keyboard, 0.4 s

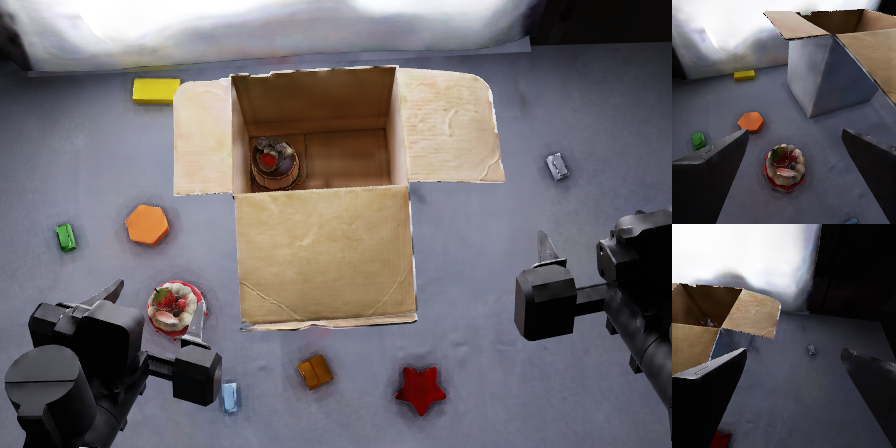R 226 633 184, -16 57 80, 98 0 19, 86. L -185 767 149, 25 50 83, 96 -2 -27, 85. Camera 893, 0 96 29, 100 0 0

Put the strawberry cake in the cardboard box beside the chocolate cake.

L> a3 f12 s3 k2 q1 j1
